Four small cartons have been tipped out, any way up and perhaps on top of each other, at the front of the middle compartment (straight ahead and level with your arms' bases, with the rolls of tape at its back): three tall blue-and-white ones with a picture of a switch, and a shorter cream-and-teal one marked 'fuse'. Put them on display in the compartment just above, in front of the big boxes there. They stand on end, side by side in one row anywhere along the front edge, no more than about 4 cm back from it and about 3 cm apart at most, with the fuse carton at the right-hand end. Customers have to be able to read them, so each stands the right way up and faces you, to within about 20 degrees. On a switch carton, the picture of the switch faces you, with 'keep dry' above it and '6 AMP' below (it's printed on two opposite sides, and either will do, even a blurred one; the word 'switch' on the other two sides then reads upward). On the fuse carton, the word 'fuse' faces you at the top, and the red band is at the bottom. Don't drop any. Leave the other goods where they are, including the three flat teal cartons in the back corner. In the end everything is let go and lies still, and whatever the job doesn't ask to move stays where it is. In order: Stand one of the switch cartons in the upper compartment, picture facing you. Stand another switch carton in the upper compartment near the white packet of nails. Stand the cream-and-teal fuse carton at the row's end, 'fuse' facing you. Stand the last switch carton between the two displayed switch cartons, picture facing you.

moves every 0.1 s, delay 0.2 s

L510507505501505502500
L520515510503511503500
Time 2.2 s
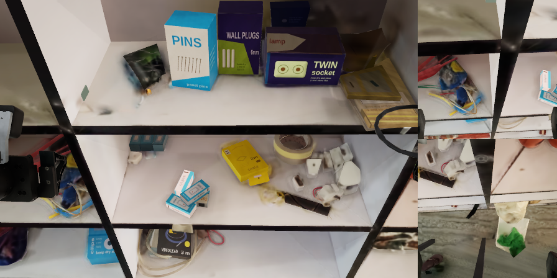C545 R587608335504590544599500490098 L423605347505553584600499494098

L537531511503518503500
L547540510504523503500
L554541512506527503492
L554540516507529503492
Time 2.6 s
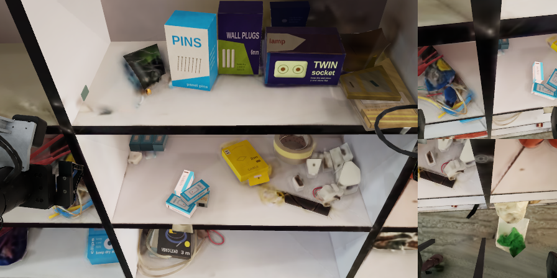C545 R587608335504590544599500490098 L433617349517556581598500479098

L551541524507529504482
L550542529507529505486
L549548532506528505478
L549548532506527504485
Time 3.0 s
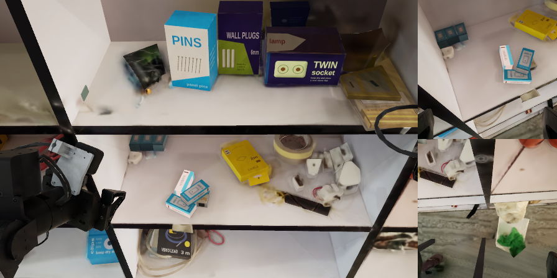C545 R587608335504590544599500490098 L449635353538559572588503452078

L548544534506523502485
L550540537505519500492
L544533534503513499500
L538523532502508498500
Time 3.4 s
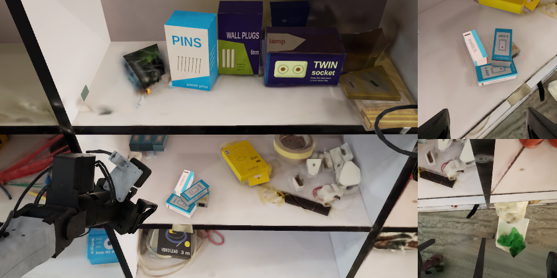C545 R587608335504590544599500490098 L464657361550565557573502432056

L527505528504504497500
L519499521504502497500
L510497512503501498500
L506497508
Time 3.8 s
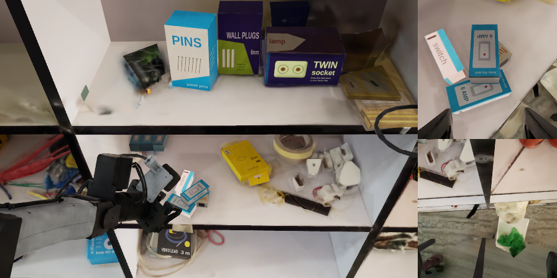C545 R587608335504590544599500490098 L473666367554567551568501427055

L504496507
L504495507
L503496506
L503497505
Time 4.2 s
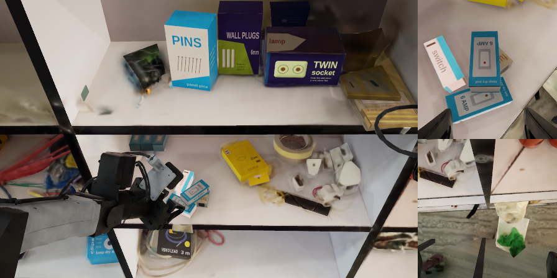C545 R587608335504590544599500490098 L473666367555566551568501426055

L503497504
L502498502
L501499501
hold
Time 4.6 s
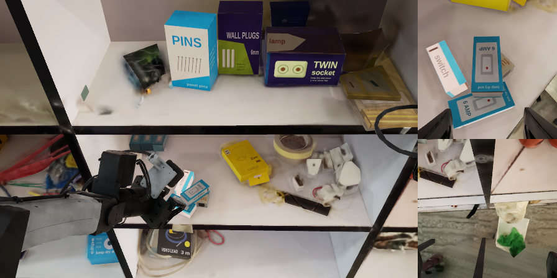C545 R587608335504590544599500490098 L474666369555566552568501426055

hold
hold
L505503505501500499500
L510506510501499498500
L513511513
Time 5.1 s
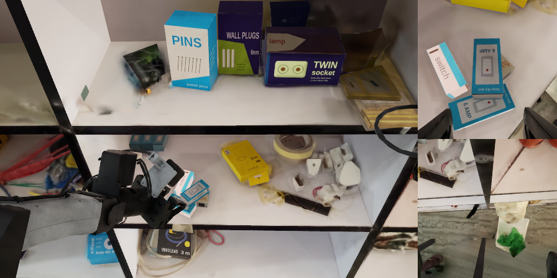C545 R587608335504590544599500490098 L474666369555565552568501426055

L513513513
L510511512
L507509510501499500500
L505505507
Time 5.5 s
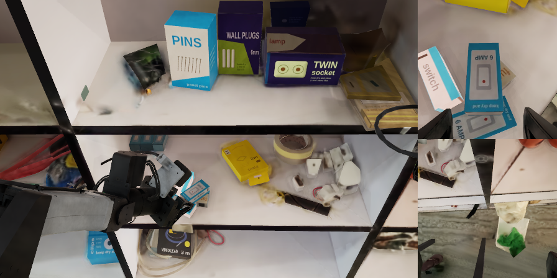C545 R587608335504590544599500490098 L479671372556565551567499426055

L503503505500500501500
L501502502
hold
L498503499
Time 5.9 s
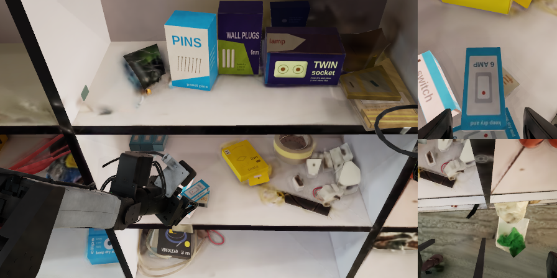C545 R587608335504590544599500490098 L481672374557564551567499426055

L498503498
L498503498
L498503498
L498503498
L499503498
L499502498
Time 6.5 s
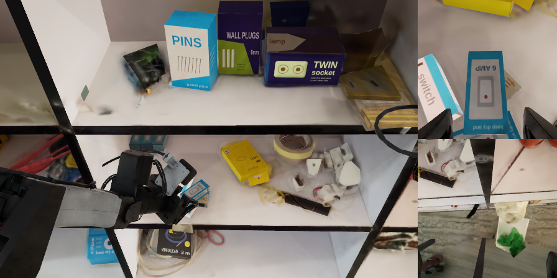C545 R587608335504590544599500490098 L480672374556565551568500426055

L500502499
hold
hold
hold
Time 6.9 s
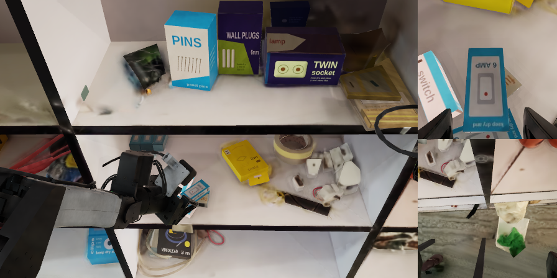C545 R587608335504590544599500490098 L480672374556565551568500426055

L500501499500500500460
L500500499500500500460
L500500500500500500464
L500500500500500500477
L500500500500500500477
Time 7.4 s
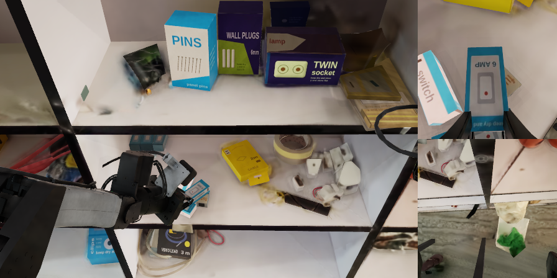C545 R587608335504590544599500490098 L480672374556566551568500426024

L500500499500500500477
L498502493497500501490
L495503486495500502490
R498497503504500496500 L495499482493499501490
R496494506509501493500 L495495478492498501490
R480492505517497488500 L498489466486495498490
R466488502524495484500 L501483457482491496490
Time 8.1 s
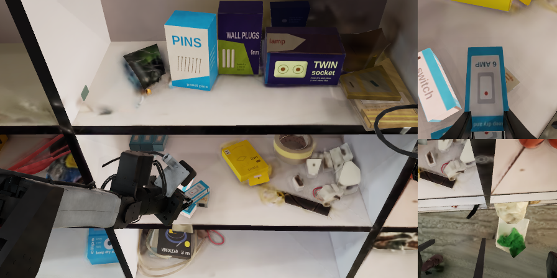C545 R586609336505589545600499491098 L480672372555567549568498426024

R455489498529490483493 L507478447474486491490
R454490499532488484493 L512476442467481488490
R458495501531488486486 L514479441462478487490
R460496504530488488490 L515481442459478487490
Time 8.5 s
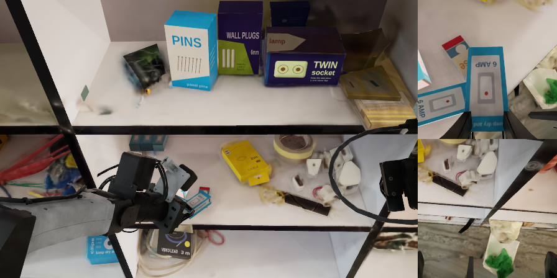C545 R569611332507577564599485507092 L483665359556572540573481434024

R461494504531488490486 L516474449458478488490
R460491503532488492490 L518464454459478488490
R458489499532489494485 L519453459460478488490
R456488496532489495490 L519449458459479489490
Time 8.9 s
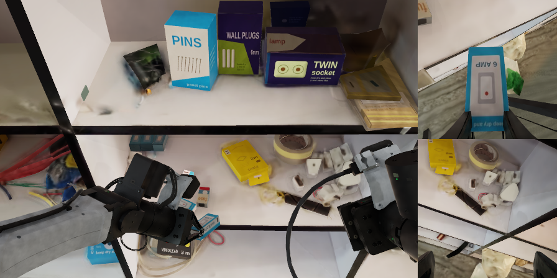C545 R552617329498560580592469525073 L489660343557579522579453461024

R455488491531489496489 L518445458458480490490
R455489486531489497494 L518444458457481491490
R453490479529489498500 L518444458457482493490
R452492475526488500500 L518445458457482494490
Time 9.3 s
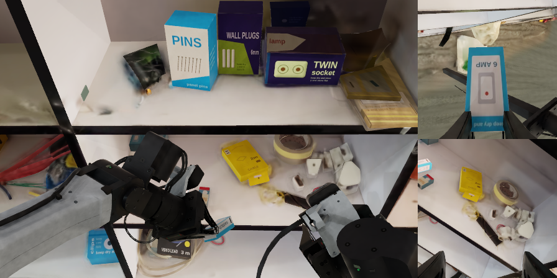C545 R536620325484542590582455536060 L495646335562578508578438491024

R456495480521490500500 L518451461459485495490
R461500488515492500500 L518456465462487496490
R476503499509497498500 L513468475474491497490
R489504506505500498500 L510476484484495497490
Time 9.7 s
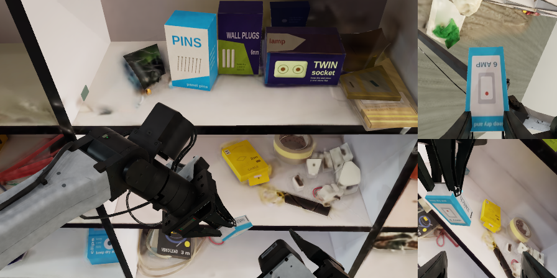C545 R517625315465523591569440541058 L504626326569572490571435527024

R497498506503501501500 L503486490491497498490
R500494504502501503500 L501490494494498498490
R499495502502501503500 L500493495495499499490
R499496501 L500493495496500498490
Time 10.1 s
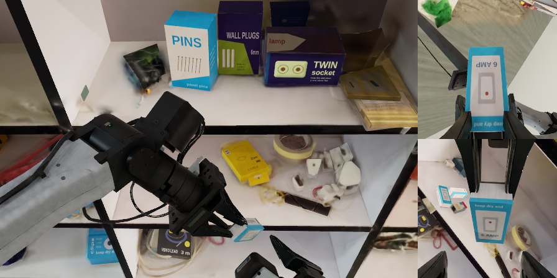C545 R514628316466522591566436540058 L506622323570570485569438536024

R499496501 L500493496497500498490
R500497501 L500493496497500498490
R501497500 L500494497
L500495498
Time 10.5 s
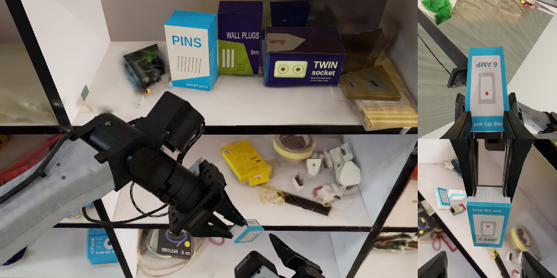C545 R513627316465521591566437540058 L506621322571569484569438538024

R501499500 L500497498
R502499501
R502499501
R502499500
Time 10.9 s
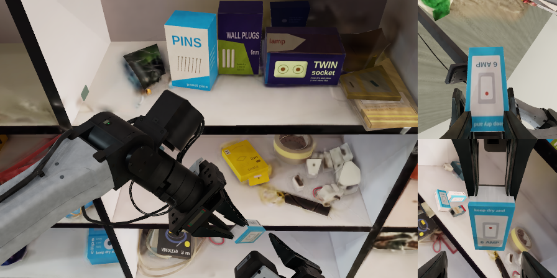C545 R513627316465521591567437540058 L506620321571568483568438539024

hold
hold
hold
hold
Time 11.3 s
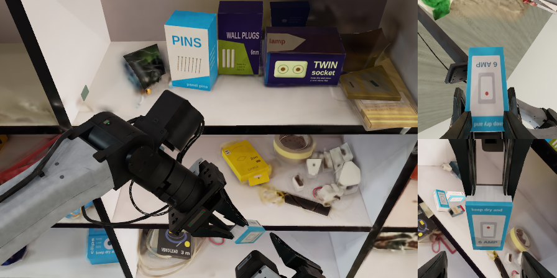C545 R514627316466520592567437539058 L506620321571568482568438539024

hold
R495498507501497502500
R490495514502495504500
R487498519501495503500
R484501519501495502500
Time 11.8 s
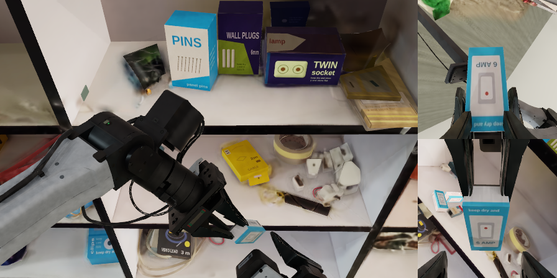C545 R514627319467519592568438538058 L506620321571568482568438539024

R484504515500495500500
R486504512500495500500
R489503508499496500500
R491502505499497500500
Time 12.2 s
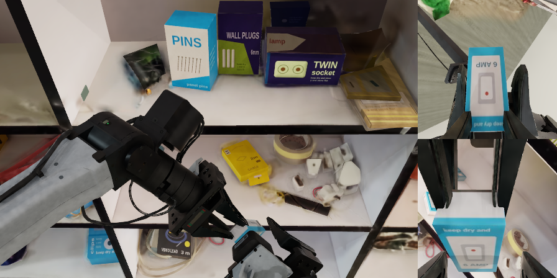C545 R513628325467519593568437537058 L506620321571568483568438539024

R492501502499497500500
R492499501500497501500
R493497500500497501500
R493497500500497501500
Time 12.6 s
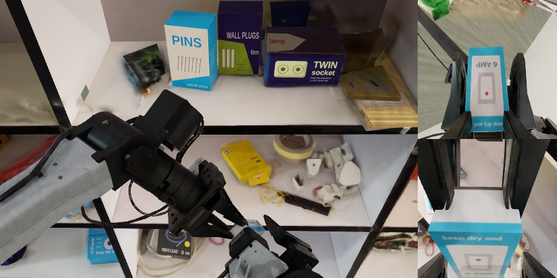C545 R512630326468521592567436538058 L506620321571568483568438539024

R493498500500497501500
R493498500500497501500
R494498500
R496497500
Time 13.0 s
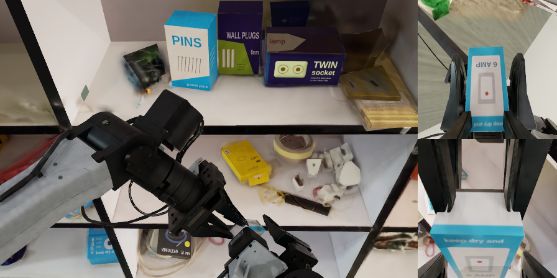C545 R512630326466521592567436539058 L506620321571568483568438539024

R498496500
R498496501
R499497501
R499497501
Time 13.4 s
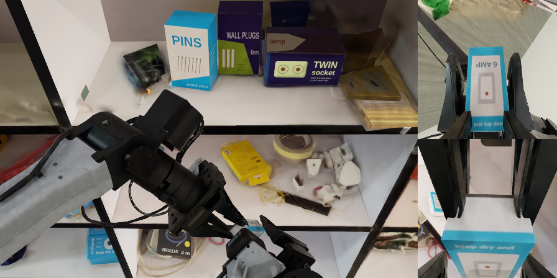C545 R511630326465521591566437540058 L506620321571568483568438539024

R500498500
hold
hold
hold
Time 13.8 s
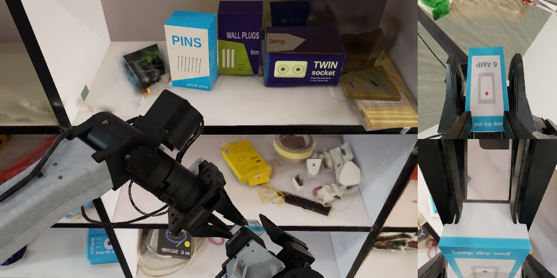C545 R511629326465520591567437540058 L506620321571568483568438539024

hold
R500500500500500500460
R500500500500500500460
R501500500500500500462
R500501500500500500476
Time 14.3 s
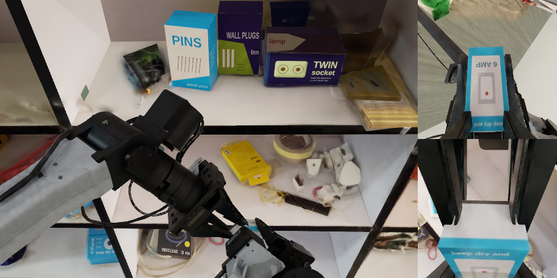C545 R511629326465520592567437539025 L506620321571568483568438539024

R500501500500500500477
R500501499500500500477
L500500501500500500524
L500501501500500500524
L500501500500500500520
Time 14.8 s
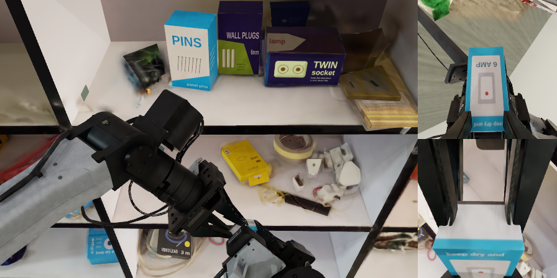C545 R511629327465520592567437539025 L506620321571568483568438539025

hold
hold
hold
L495501498500501501500
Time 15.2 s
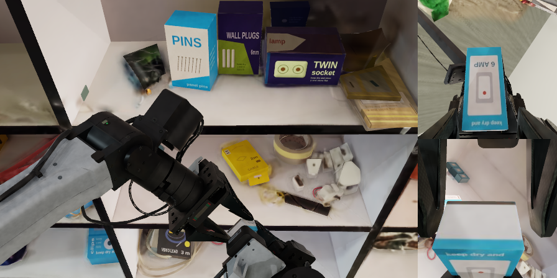C545 R511629327466520592567437539025 L506620322572568483568437538047

L492500497499502502500
R501502500 L487496497500503502500
R502503500499500499490 L484492499501503502500
R503502504496504500490 L477491513511503501500
R505501507494507501490 L472492523520504500500
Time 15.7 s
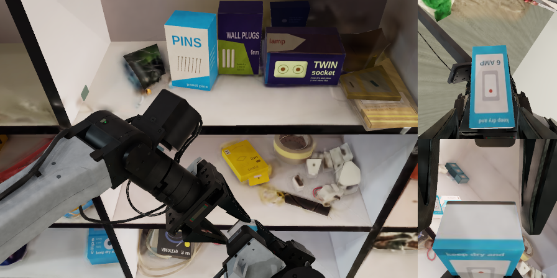C545 R511629327465520592568437539025 L505620321571569483569438536047

R505493514491512505490 L472510537534504501500
R508484520489517508490 L477525545545504503500
R509478523489519510490 L481543544548505506511
R511477523489520511490 L483547548549505507511
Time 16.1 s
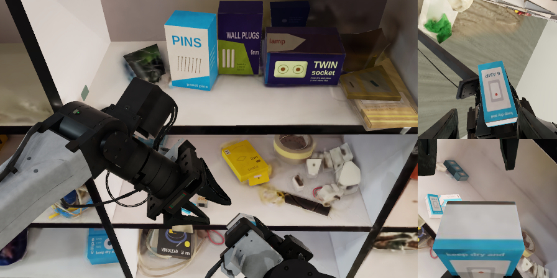C545 R510626330471524593573443537025 L496621330571571500570430517047

R511480522488519510490 L483543552550505507515
R511481522488519510490 L482537554551505507510
R510481521488519510490 L481530554552505509514
R510481520488518511490 L481526553553505510509
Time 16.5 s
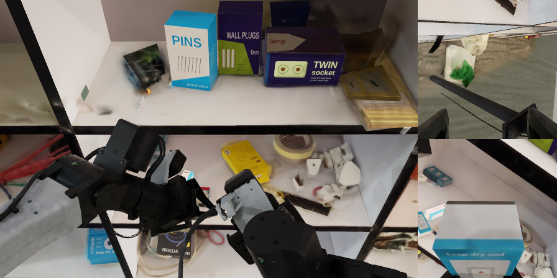C545 R511615338483529594586458528025 L489640339565572524576436486066

R509481520488518512490 L479521552552506512514
R509481520489518513490 L478517550552506514510
R507482520490517513490 L478514547550505516513
R506483520490517513490 L477516541548504518508
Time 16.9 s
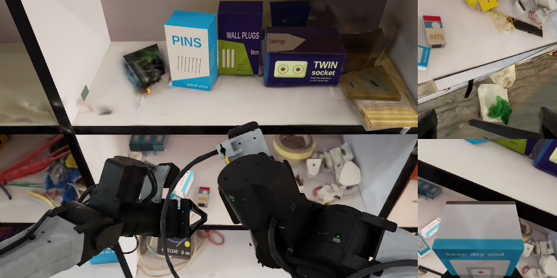C545 R510604347494535593596475516025 L482653350560563550580458458084

R505482519493514514490 L476517534542501518500
R504481518495512515490 L474514531538497517500
R506487516498507512490 L481514530526493511500
R505491518500503509490 L486516529516489506500
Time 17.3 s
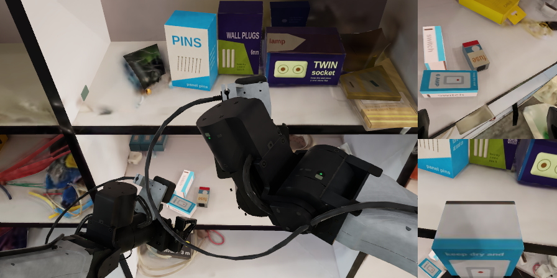C545 R510594355501538593600493502025 L474666358551553567583490445092

R506504515499502503490 L493513522508492502500
R503509513 L498511513502495501500
R499510508 L500502508502497500500
R498510504498500498490 L501498507
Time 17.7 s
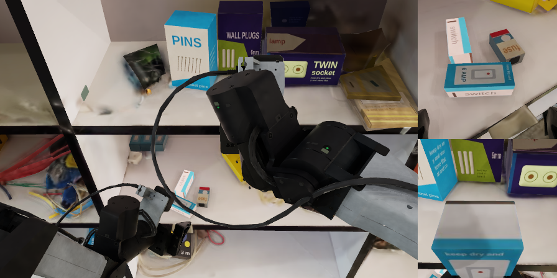C545 R513592359502537593600501498025 L471673362544552574586499449092

R498510502497500497490 L500498506
R499510502497500497490 L500499505
R499509501497500497490 L500499505
R500507501498500498490 L501499504
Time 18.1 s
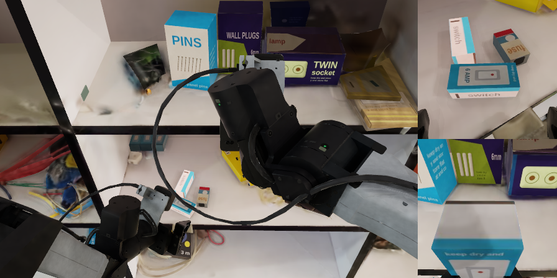C545 R512592360502537593600502497025 L471674363543551574587500450092

R500506500498500498490 L501499504
R501505500 L501499502
R501504500
R501503500
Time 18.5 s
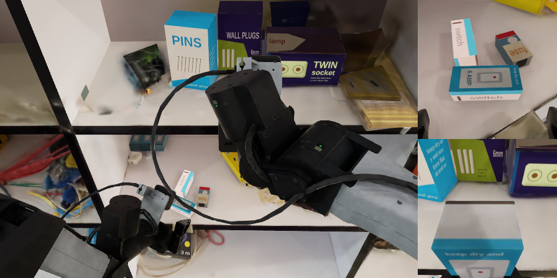C545 R512593361502538592600501498025 L471673364542550575587500451092

hold
hold
hold
hold
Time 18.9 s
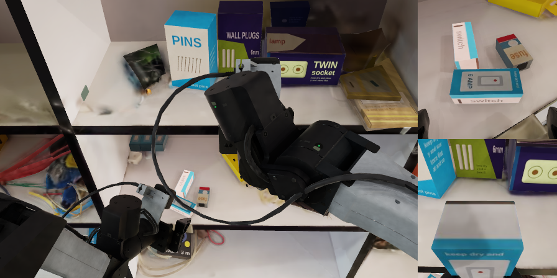C545 R512594361503539592600499497025 L471673364542550576587500452092

R499502508501500502490 L502500510502500499500
R497504515502501503490 L505498520505498499500
R497509521502501503490 L508502523504499499500
R495513523 L509505522503499499500
R496513520501499501490 L508506516
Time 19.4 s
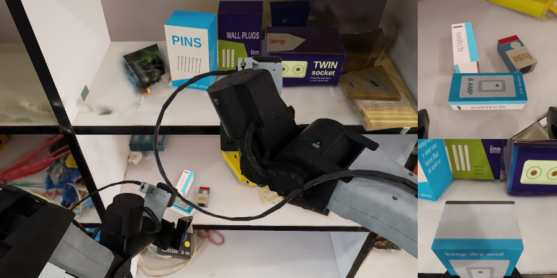C545 R513596364504539592600501496025 L473675368541549577588501452092

R497510516 L507508512500500500500
R497505511501499500490 L504508505499501500500
R498504507 L503508501498501500500
R497502505 L502506498
